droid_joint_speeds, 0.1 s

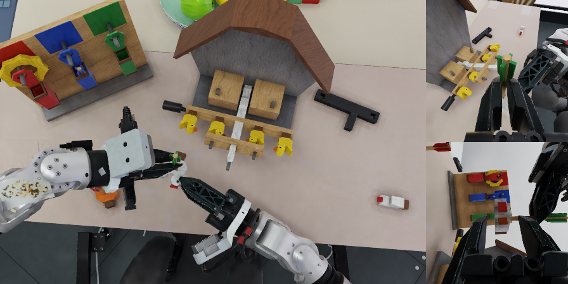R joints -13 -48 20 -38 -39 -18 8, 226 1 179, 47 88 7, 1 -9 100, 37. L joints -129 87 -103 -26 -101 25 -27, 250 17 232, 23 -83 -50, -96 -27 1, 6. Camera 141 -49 820, 24 2 -97, 7 -100 0

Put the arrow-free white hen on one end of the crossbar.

[-0.12, 0.08, 0.08, 0.03, -0.03, 0.07, 0.07, 0.54, 0.00, 0.00, 0.00, 0.00, 0.00, 0.00, 0.00, 1.00]
